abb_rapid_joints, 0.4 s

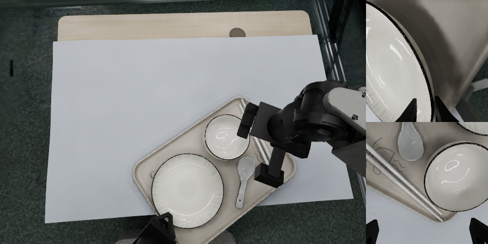R joints -65 -57 85 111 21 10 79, 486 -191 158, 0 0 -100, 41 91 0, 88. L joints 3 46 -58 -126 -64 22 49, 314 24 40, 44 -40 -81, -61 53 -59, 17. Camera 411 21 671, 22 -8 -97, -6 -100 7
T_ROB_R: MoveAbsJ [-64.6,-57.1,85.2,111.5,21.4,9.6,79.2], vmax, fine, tool0;
T_ROB_R: g_MoveTo 88.2;
T_ROB_L: MoveAbsJ [2.6,46.2,-58.2,-126.2,-64.1,22.5,49.5], vmax, fine, tool0;
T_ROB_L: g_MoveTo 17.2;

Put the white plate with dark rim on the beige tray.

T_ROB_R: g_MoveTo 90.0;
T_ROB_L: MoveAbsJ [3.1,49.6,-55.9,-135.8,-63.4,25.2,56.2], vmax, fine, tool0;
T_ROB_L: g_MoveTo 72.9;
